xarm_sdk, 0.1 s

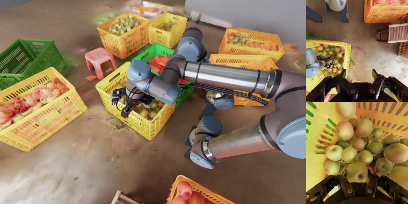R 521 -32 173, 7 -24 -97, -25 94 -25, 70. L 398 361 591, 26 0 -97, 0 100 0, 87. Camera 106 658 1191, 29 -53 -80, -88 -48 0
right.set_servo_cartesian([521.5, -31.9, 173.0, -165.4, 0.2, -165.3])
right.set_gripper_position(677)
left.set_servo_cartesian([397.8, 361.5, 591.0, 179.8, 14.9, -179.9])
left.set_gripper_position(849)

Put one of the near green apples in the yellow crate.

right.set_servo_cartesian([517.3, -21.2, 241.2, -166.4, -0.1, -164.9])
right.set_gripper_position(289)
left.set_servo_cartesian([397.8, 361.4, 591.0, 179.9, 14.9, -180.0])
left.set_gripper_position(850)
